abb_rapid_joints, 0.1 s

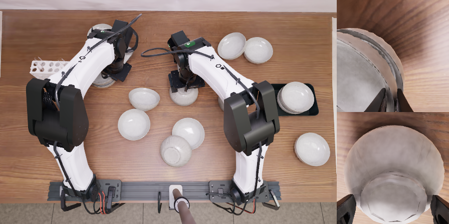R joints 25 123 95 -62 0 14, 369 -70 56, 0 0 -100, 21 -98 0, 70. L joints -14 120 93 -61 -17 10, 409 199 74, 11 27 -96, -38 -88 -30, 10. Camera 59 -4 785, 28 -1 -96, 1 -100 1
T_ROB_R: MoveAbsJ [25.2,122.6,95.4,-62.4,0.1,14.0], vmax, fine, tool0;
T_ROB_R: g_MoveTo 70.5;
T_ROB_L: MoveAbsJ [-13.5,120.0,93.4,-60.5,-17.1,10.4], vmax, fine, tool0;
T_ROB_L: g_MoveTo 10.5;

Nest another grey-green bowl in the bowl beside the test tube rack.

T_ROB_R: MoveAbsJ [25.2,122.6,95.4,-62.4,0.1,14.1], vmax, fine, tool0;
T_ROB_R: g_MoveTo 61.6;
T_ROB_L: MoveAbsJ [-13.5,120.0,93.4,-60.5,-17.2,10.4], vmax, fine, tool0;
T_ROB_L: g_MoveTo 37.7;
